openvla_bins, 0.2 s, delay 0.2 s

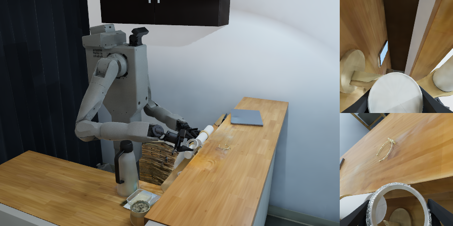R 125 175 1663, 94 32 15, -21 85 -47, 67. L 194 187 1951, 48 42 -77, 15 -90 -40, 50. Base. Head 0 40. Camera 960, 0 -94 -34

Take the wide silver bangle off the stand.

144 128 119 91 111 130 176 128 128 128 128 128 128 128 128 128 128 128 128
